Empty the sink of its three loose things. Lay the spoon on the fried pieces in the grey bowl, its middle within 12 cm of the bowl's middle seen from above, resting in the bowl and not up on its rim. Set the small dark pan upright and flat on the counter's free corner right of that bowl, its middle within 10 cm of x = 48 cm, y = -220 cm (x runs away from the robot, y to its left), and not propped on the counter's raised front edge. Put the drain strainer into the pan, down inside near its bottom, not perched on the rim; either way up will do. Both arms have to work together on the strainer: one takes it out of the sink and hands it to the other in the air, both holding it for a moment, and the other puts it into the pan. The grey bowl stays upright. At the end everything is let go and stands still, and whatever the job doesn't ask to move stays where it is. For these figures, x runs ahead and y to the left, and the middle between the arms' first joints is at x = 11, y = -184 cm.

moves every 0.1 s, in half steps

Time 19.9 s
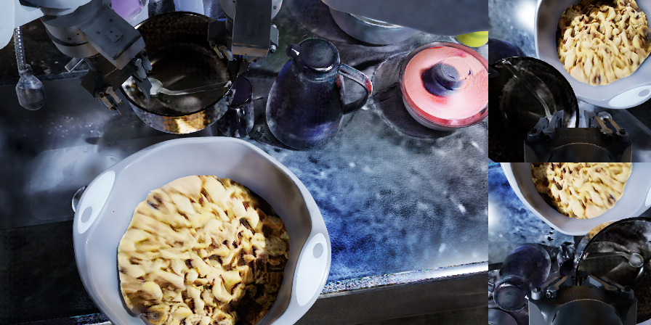C567 R495676361491599510401490506005e575576307 L459677348511599503432510427035e404563278

L494452499
R502500500 L491438503500494498500
R502500498 L485438504500490498500
R516498491500502500496 L475446506500482498500
R529498483 L471454505501478496500
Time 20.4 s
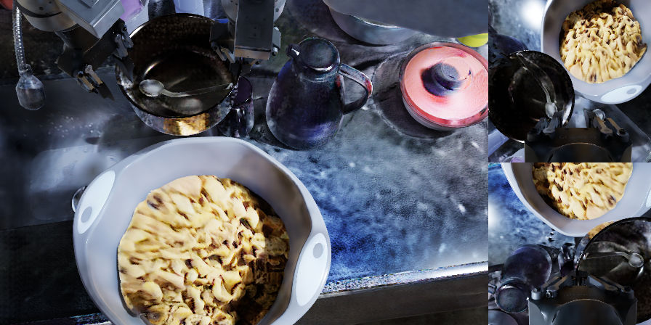C567 R497676360490599510401490507005e577576307 L454663348512599503440509421035e402559272

R549496472500504500496 L462476506499472496500
R561498464500506498496 L460494507499468496500
R545500473 L473500505498478498500
R545500473500502500496e548504478 L483504505498482498500
R556498469502504500496e562506470 L483508507498478498500
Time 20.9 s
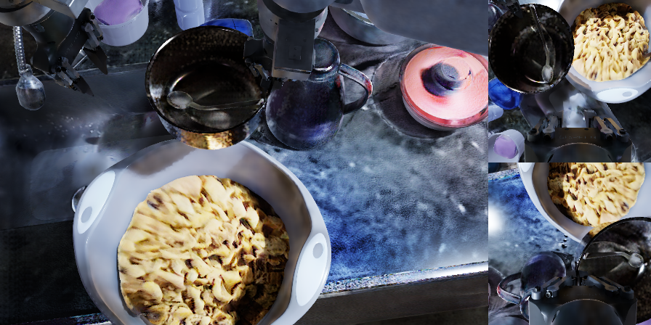C567 R509676353491599511401490511005e588575301 L447662349513599504459509409035e398559269

R565496462 L476510510500474498500
R539496474 L486506508500484498500
R543500477500502500496 L489510504498486498500
R557500473500504500496 L486514508498480498500
R571500467500506500496 L482518511498476498500
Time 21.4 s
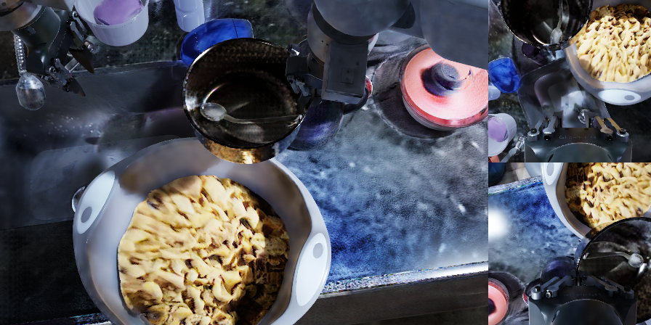C567 R522676346491599511401490514005e601577293 L442665351514599506476509403035e396560269

R544500477 L488512508498484498500
R544500479 L488512508500484498500
R559500476500502500496 L486516510501478496500
R572502470500506500496 L485522507499476496500
R546502480 L489516502498486498500
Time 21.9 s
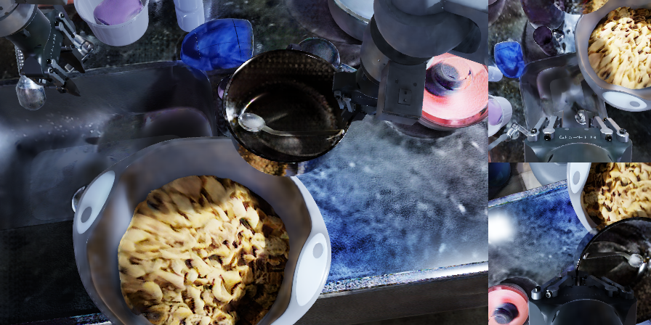C567 R535676341492599512402490517005e613580283 L439668353515599508492509401035e395562269

R544502481 L491518503498486498500
R559500478500502500496 L491524505498480498500
R571502474 L486530502496476497500
R544500481500502500496 L492520501498484498500
R544504481500504500496e525510460 L494524501498484498500
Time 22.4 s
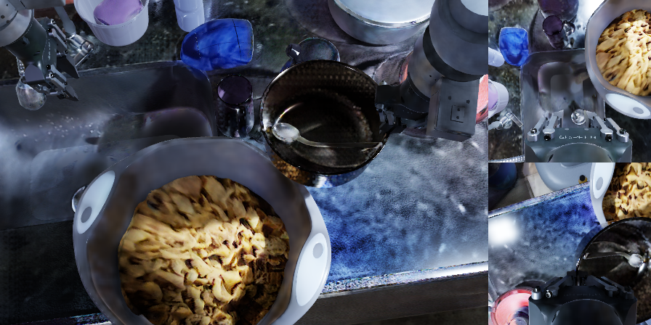C567 R549676335492599511402490519005e624587272 L436674354515598510510508401035e393564270

R558506480e533520447 L494532499498478498500e503502505
R571510476500504500496 L490540496498476498500e503502505
R541506485 L492524497498486500500
R539512486 L494526497498486498500
R553520485500502500496 L494536497498478498500
